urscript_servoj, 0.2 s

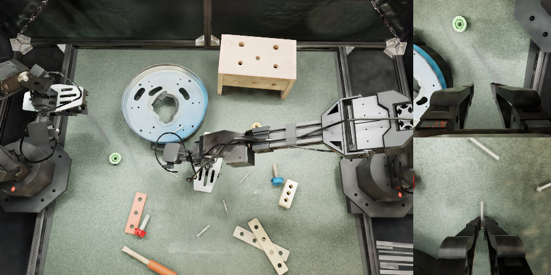R joints -2 31 1 -3 60 11, 18 -17 12, 1 -3 -100, -99 16 -1, 3. L joints 51 -34 55 -7 62 145, 144 325 118, 1 -19 -98, -1 98 -19, 22. Camera -181 -7 887, 32 0 -95, 2 -100 0
servoj([-0.0367, 0.5362, 0.0215, -0.0452, 1.0550, 0.1842]) # right
rq_move(243) # right
servoj([0.8884, -0.5967, 0.9548, -0.1276, 1.0819, 2.5327]) # left
rq_move(158) # left

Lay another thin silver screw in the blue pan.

servoj([-0.0400, 0.4792, -0.0130, -0.0411, 1.1331, 0.1822]) # right
rq_move(255) # right
rq_move(153) # left
